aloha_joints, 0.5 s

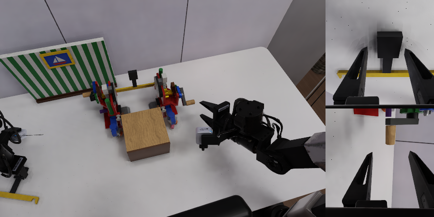R joints 24 94 -24 -46 -2 -80, 355 -183 103, 84 33 -42, 45 -2 89, 45. L joints 10 122 -93 63 4 34, 330 407 17, -12 6 -99, -38 -93 -1, 46. Camera 58 25 663, 51 -13 -85, -26 -97 0
[0.183, 2.130, -1.616, 1.106, 0.068, 0.594, 0.49, 0.412, 1.633, -0.418, -0.809, -0.037, -1.391, 0.48]

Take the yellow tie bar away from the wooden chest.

[0.184, 2.131, -1.590, 1.087, 0.063, 0.596, 0.01, 0.412, 1.633, -0.418, -0.809, -0.037, -1.391, 0.48]
